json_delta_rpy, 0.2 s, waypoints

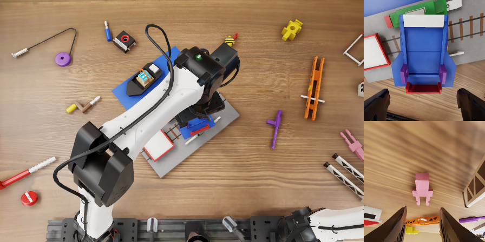R 186 -504 63, 44 23 -87, -49 87 -2, 34. L 287 -8 149, 0 1 -100, 42 -91 0, 68. Camera 29 21 890, 31 1 -95, -1 -100 -1

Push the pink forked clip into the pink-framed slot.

{"right": {"position": {"x": 2.6, "y": 0.1, "z": -7.7}, "rotation": {"roll": 0.9, "pitch": -0.8, "yaw": 0.5}}, "left": {"position": {"x": -0.1, "y": -0.1, "z": -0.5}, "rotation": {"roll": -0.1, "pitch": 0.1, "yaw": 0.1}, "grip": 0.75}}
